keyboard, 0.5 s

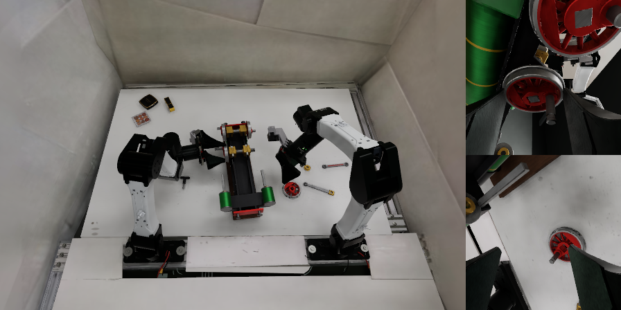R 182 837 420, -58 77 -26, 30 50 81, 81. L -42 831 504, 97 4 23, -6 -92 39, 66. Camera 953, 0 86 51, 100 0 0

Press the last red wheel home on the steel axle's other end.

R> d9 f26 s13 i8 e8 l11 L> x15
